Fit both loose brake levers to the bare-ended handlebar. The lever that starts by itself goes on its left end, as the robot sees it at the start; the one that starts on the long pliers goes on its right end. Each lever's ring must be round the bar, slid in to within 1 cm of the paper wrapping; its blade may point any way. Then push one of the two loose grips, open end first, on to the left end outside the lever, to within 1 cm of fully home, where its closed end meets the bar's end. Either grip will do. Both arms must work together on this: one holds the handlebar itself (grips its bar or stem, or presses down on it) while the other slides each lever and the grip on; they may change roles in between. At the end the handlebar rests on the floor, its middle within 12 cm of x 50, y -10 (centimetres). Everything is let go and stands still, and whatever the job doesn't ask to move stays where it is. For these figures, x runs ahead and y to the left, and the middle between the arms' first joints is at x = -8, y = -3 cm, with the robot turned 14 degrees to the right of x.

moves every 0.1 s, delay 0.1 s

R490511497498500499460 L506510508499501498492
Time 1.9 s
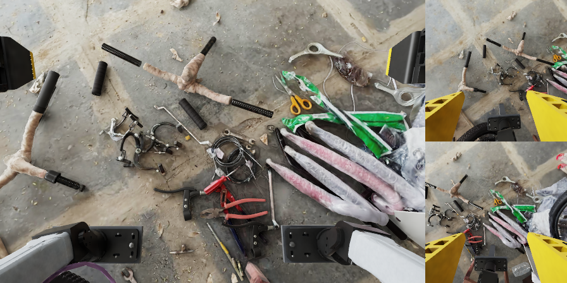C575 R580577299497588547600502502093 L425576298502588548600499496093

R480521493496501499460 L512520515498502496492
R473528491496501499471 L516528521498502495495
R474524489498504498491 L519529526499502494500
R476521490500506497495 L520528529500501493500
R477520492500507497500 L520525530501501493500
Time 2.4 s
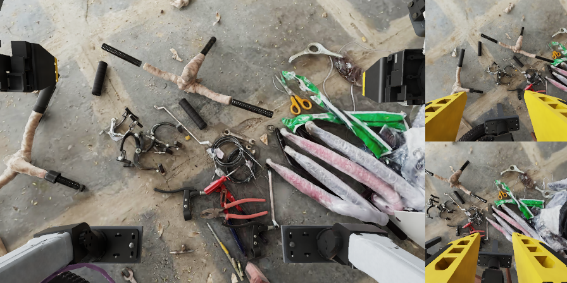C575 R569588296496593538600502507045 L429586302506590543600496494086

R477522493500507497500 L521525531501501492500
R478523493500508497500 L522526531501501491500
R478523493500508497500 L523526530501502490500
R478523493500508498500 L524527529501502490500
R478523494500508498500 L525527529501502490500
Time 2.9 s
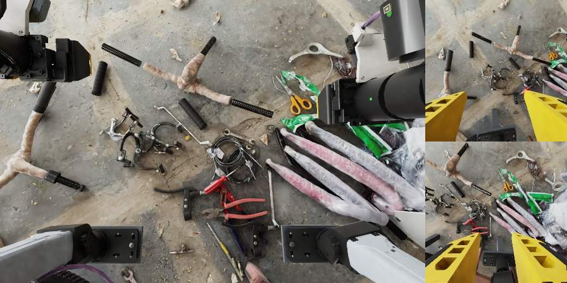C575 R557600291499595531600499507045 L435598311512591540599490493086

R478524494500508498500 L525526529500502490500
R477525494499508498500 L525526529500502490500
R476528494498508497500 L525527529500502490500
R477530494497508497500 L525527527500503490500
R477532493497507497500 L526528527499503490500
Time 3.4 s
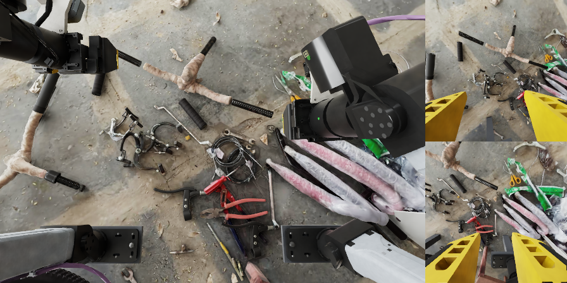C575 R545611287501597526600497505045 L442610321520591537598482491086

R478532491497507497500 L526529528499503490500
R479530491497507497500 L526528526499503490500
R481531488497507496500 L526528526499503490500
R482532485497507496500 L527528527499503489500
R485530484497506496500 L526525526500503489500
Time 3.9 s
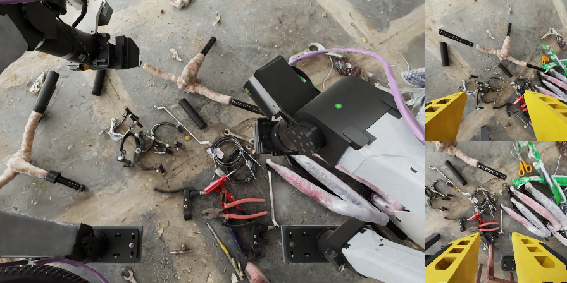C575 R535623282504598519600495504045 L449623329528590533596475489086

R487531481497506497500 L527524528500503489500
R488531478498506497500 L528521531501503489500
R490530477497506497500 L527518532501503490500
R491530474497506497500 L528518532502503489500
R492531473497506497500 L527519531501503489500
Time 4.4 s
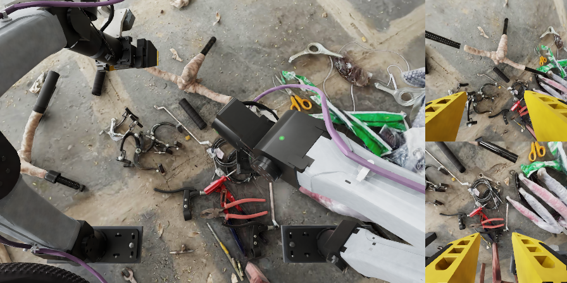C575 R528635274507599515600493502045 L457636338535589528594467488086

R493531470497505497500 L527519530501503489500
R494531468496505497500 L528521530500503489500
R494531467496506498500 L529522529500504489500
R494531467495506498500 L528521528500504489500
R494532466495506498500 L528523527499504489500
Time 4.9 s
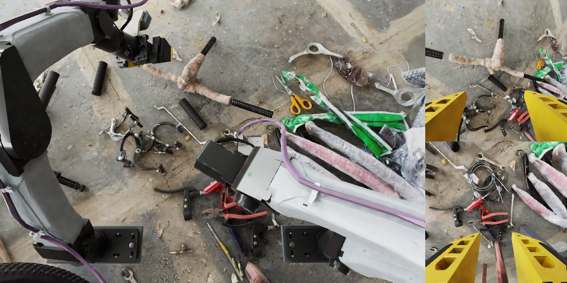C575 R523647262510599512599490502045 L464648347543587525590459487086

R494532466495506498500 L529524527498503489500
R494531465495506498500 L529524526498503489500
R495531465495506498500 L527525521498503490500
R497532464495506498500 L525526517498503491500
R498533463494506498500 L524526515499503491500
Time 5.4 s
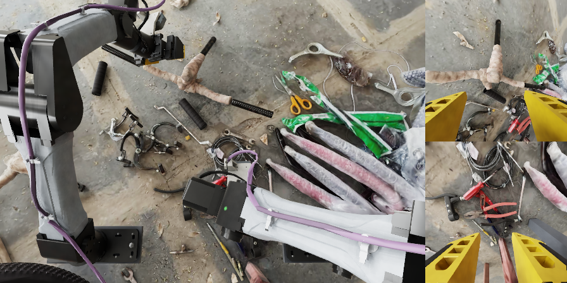C575 R519659249511599507599489502045 L471660357549584522587453486086

R501525471495506498500 L520519512499502492500
R504525472495506498500 L520524509500502493500
R508526470495506497500 L521529508500502494500
R511527468495505496500 L521531508501502495500
R519528468496504496500 L518522506500501495500
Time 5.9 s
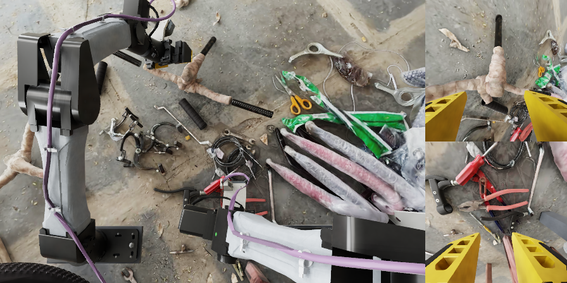C575 R517669238511599502599489500045 L476671360552583520585450485086

R522525472497505497500 L513510504500501495500
R522520478498505497500 L509498507502501495500
R522516482498505497500 L508495507502501495500
R520512486499504497500 L508496505501501496500
R522511487499503497500 L507497504501501496500
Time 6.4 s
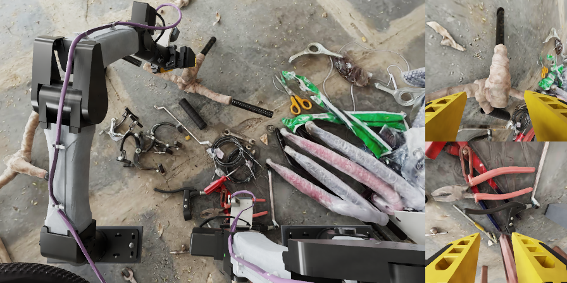C575 R523677230511599500599489500045 L478675360553583520585449485086

R523510489499503496500 L506499503500501496500
R522509490499503496500 L505503499499501497500
R520507492499503495500 L503504498
R519506492499503495500 L501503497
R519506493499503495500
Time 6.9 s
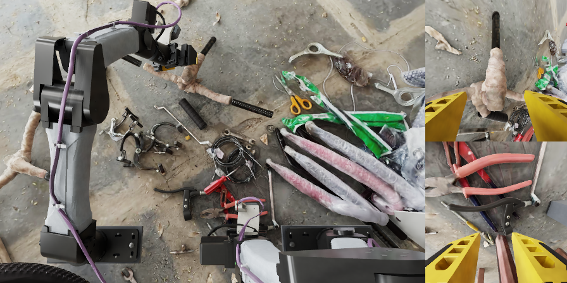C575 R526680227510600500600490499045 L479675361556580520583446484086

R521506493499502494500
R521505494499502494500
R519504495499502494500
R517502497499502494500
R516502497500502494500
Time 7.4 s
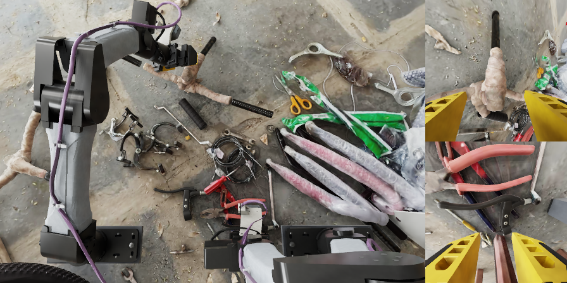C575 R528682225509600499600491499045 L479675361556580520583446484086

R517501498500502494500
R517501498500502494500
R516501499500502494500
R511500499500501495500
R509500499500500496500
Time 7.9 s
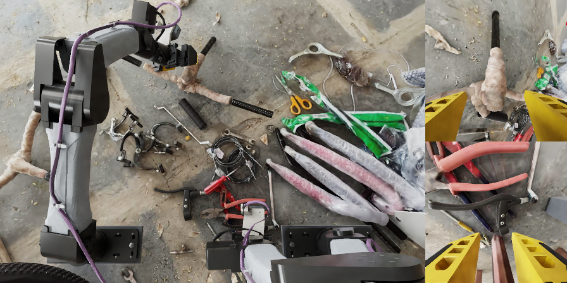C575 R530682224511599499599489497045 L479675361556580520583446484086

R507499500500500497500
R506499500
R504499501
R503499501
hold
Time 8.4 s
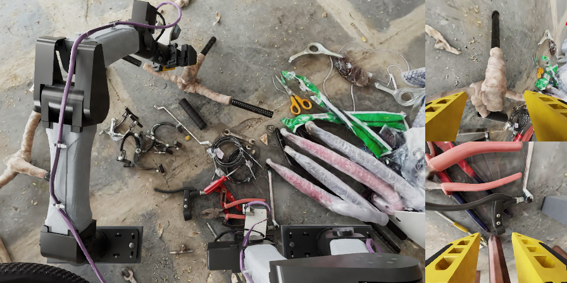C575 R532682224514599499599486497045 L479675361556580520583446484086

hold
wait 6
R499503500 L502501502
R500505501 L503503503
R500508501500499500500 L505506504
R499510501 L505507505
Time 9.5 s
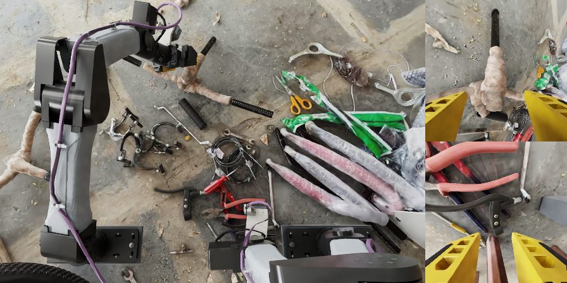C575 R533682224515599499599484497045 L480675361556580520583446484086

R497512501500498502500 L505509507
R494512501499498503500 L505511509
R493512502499498504500 L504511510
R493511502499498504500 L504511509
R493511502500498504500 L504510509
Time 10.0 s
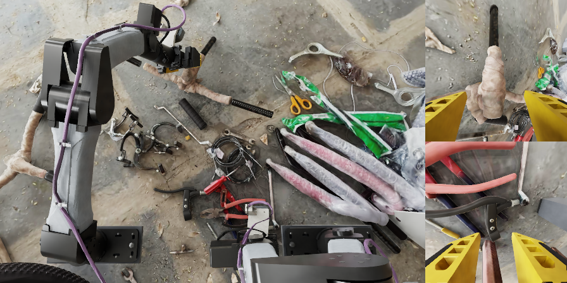C575 R535686225518598499598482498045 L482678361557580519582446484086

R493512502500498504500 L504510510
R494512502500498504500 L505510511
R494512502500498504500 L504510511
R493512502499498504500 L504511510
R492512503499498504500 L504511510
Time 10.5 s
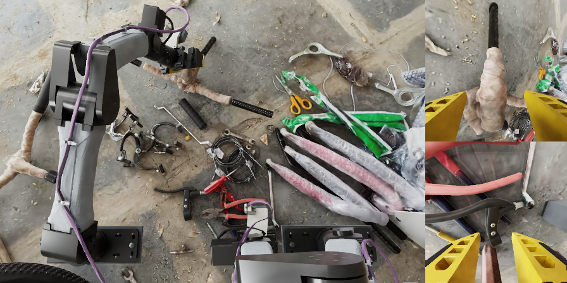C575 R535689225517599499599483499045 L484680362557580519582445484086

R493512503500498504500 L504511510
R492511502500498504500 L504511509
R493512502500498504500 L504511509
R493512503500498504500 L503511509
R493512503500498504500 L503511510
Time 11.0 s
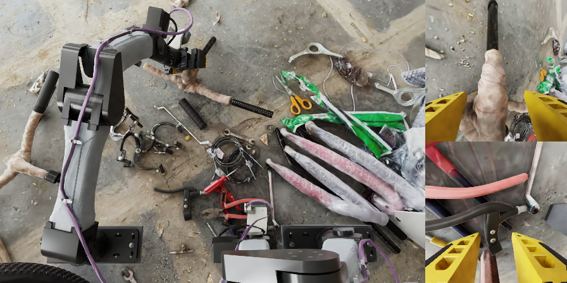C575 R535692225517599499599483500045 L486683363557580518582445484086

R492512503500498504500 L502512509501500502500
R492509503500498504500 L501510508
R491507502500499504500 L499508505
R490505502500499504500 L497507502
R491504502500499504500 L497507501
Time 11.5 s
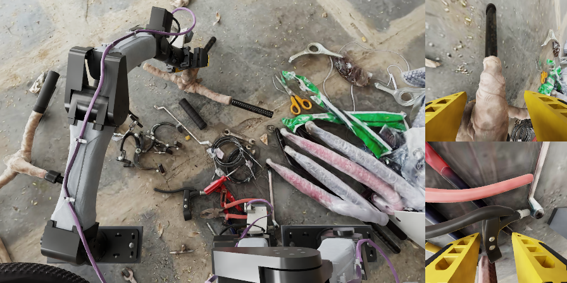C575 R536695225517599499599483502045 L488684366558579520582445483086

R492504502500499503500 L497507501
R492504502500500503500 L497508500
R493503502 L497508499
R495502501 L497506499
R496501501 L498503499
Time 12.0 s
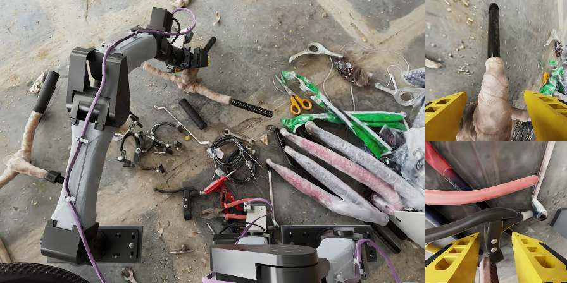C575 R535695226516599499599484502045 L488686366556580520582446483086

hold
hold
hold
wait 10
R501500500501500500460 L500499501501500500460
R501500500501500500460 L500499501501500500460
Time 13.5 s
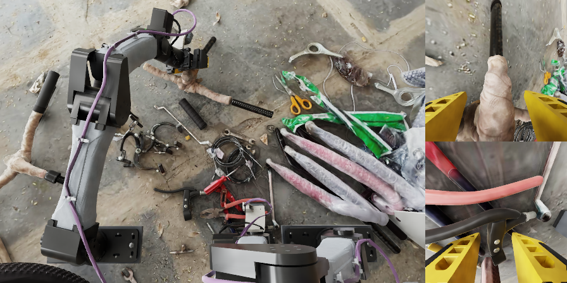C575 R534695226514599498599486502034 L487686366556581519583446484076

R501500500501500500477 L500499501501500500460
R501500500501500500477 L500499501501500500460
R501500500501500500477 L499499501501500500460
L499499501501499500460
L499499500501500500460
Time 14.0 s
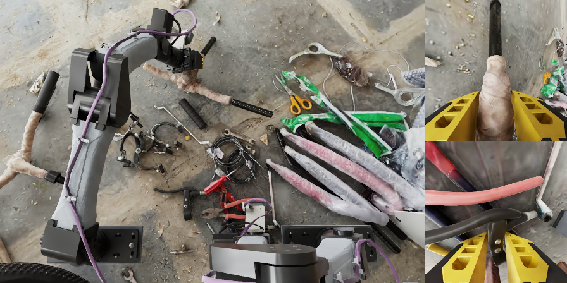C575 R534695226514599499599486502024 L488686366556581519583446484044

R496481499 L501485501501500499490
R492463498 L503470502501500497490
R480448501 L505455502502500496490
R474442504 L507441503502500495490
R481450512500500495490 L509436505503497494490
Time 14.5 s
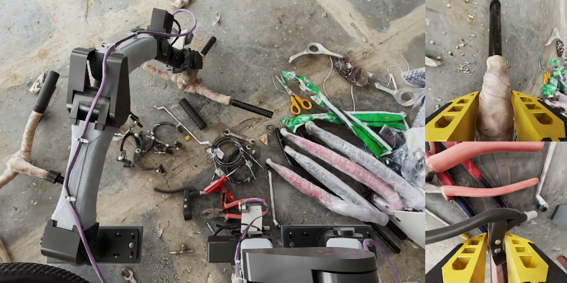C575 R528686226509600499600491501024 L487686365556581519583446484044

R489456519500499492490 L512430509504494493490
R504471517500498491490 L513430512505494492490
R511482509499497492490 L515431517506495491490
R512489502499496494490 L516431522508496490490
R506491501499497497490 L516431523508497489490
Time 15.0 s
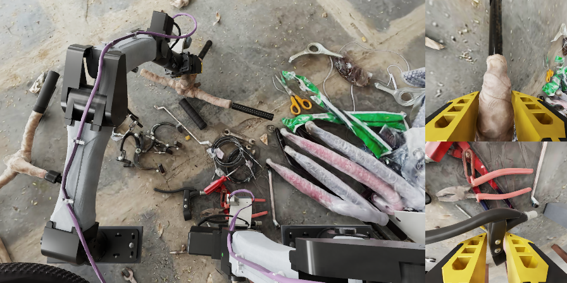C575 R522675230513599499599487499024 L486686361552584517585449488044

R501491501 L515431523508497489490
R499492501 L515431523509497489490
R497492501 L515432523509498490490
R495492502 L515433522510499490490
R493487514 L518441520510496492490
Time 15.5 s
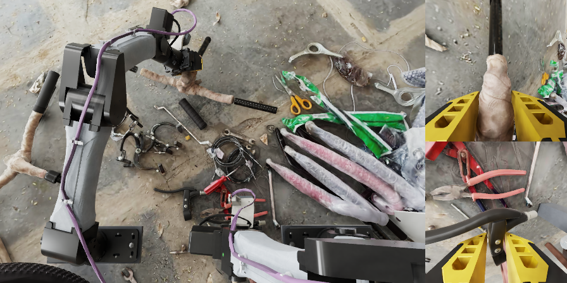C575 R523673231515599499599485502024 L487682363553583519585447493044

R492481526 L520453517508492493490
R493479531 L520467514507490495490
R497479534 L520478512506487496490
R502480535500496498490 L517483514507485498490
R504482535500496498490 L513481518508485499490
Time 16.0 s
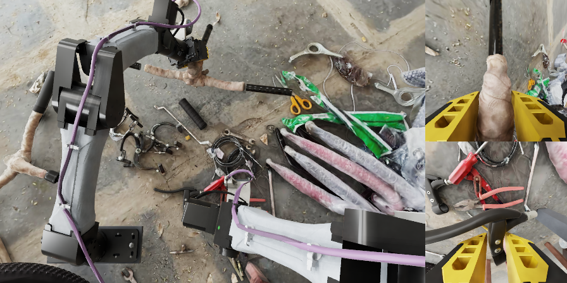C575 R520666242513599498599487498024 L492674364554580525583444502044

R503482536500496498490 L511475525511483499490
R503482537500495499490 L511468531513482498490
R502483534500495499490 L511465532515483498490
R506485536501496499490 L513464532515482498490
R510487537502496498490 L514465531515481498490
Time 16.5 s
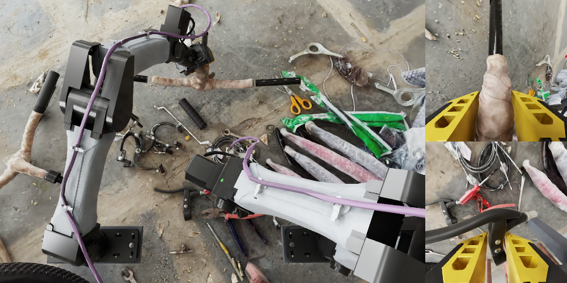C575 R521659257514599498599486498024 L495677363546583531583447520044

R511489533503497498490 L513465530514483498490
R515493534505497497490 L510468528515488498490
R518496535506498496490 L506469528515492498490
R518498534507499496490 L502471529515495498490
R520499537508500495490 L502475529515496498490
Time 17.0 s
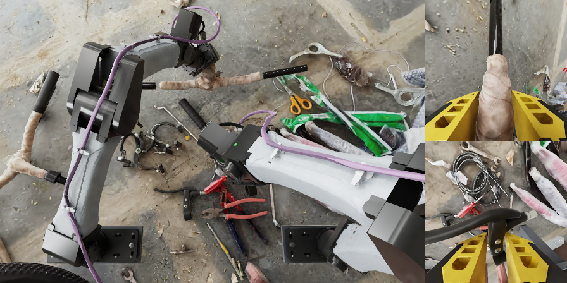C575 R527656270517598501598483497024 L499677364540584537580448531044

R521501538509499495490 L502480528516497498490
R521503538509500495490 L503484528516498498490
R521504541509500495490 L502488527515498499490
R519506544510499496490 L501493525514498499490
R517507545511499496490 L501498523513498499490
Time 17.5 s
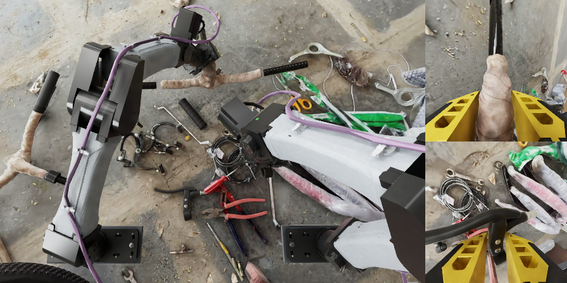C575 R538655281525597506597476493024 L499677365540583539579447531044

R519509546511499496490 L501502522513499499490
R519509547511500496490 L501506521512499500490
R518508547512500496490 L500509520511499500490
R519508549512500496490 L500514518511499500490
R519508550513500495490 L499518518510499500490
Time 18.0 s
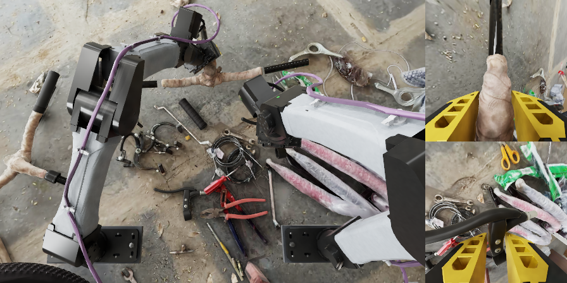C575 R548656294530594513595471488024 L499676367541581542578446530044

R519507549512500495490 L499519518510499501490
R520507550513500495490 L498521516509499501490
R521507551513500495490 L498521515509499502490
R521507551513500495490 L498518517509499502490
R521510552513501495490 L498519517509499503490
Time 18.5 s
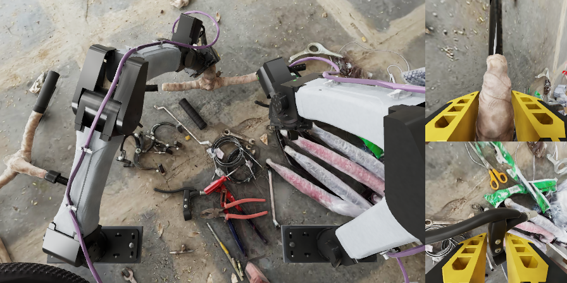C575 R559657307536591519593466484024 L499682365540583540579447531044

R521512553513501495490 L497521517508499503490
R519512551513500495490 L497521517508499504490
R518516551512500497490 L496519518507499504490
R516519549510499498490 L495518517507499504490
R515520548509499499490 L494521514505499505490
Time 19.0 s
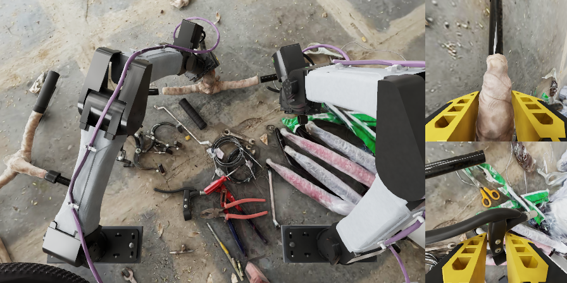C575 R568661320541588523591463480024 L498687365539584538580449532044

R509515537508499499490 L494520512505499505490
R506514533508499499490 L494520511505500505490
R503514531508499500490 L493520510505500505490
R504516532508499500490 L494520509505500505490
R505516528507500500490 L494520509505500505490
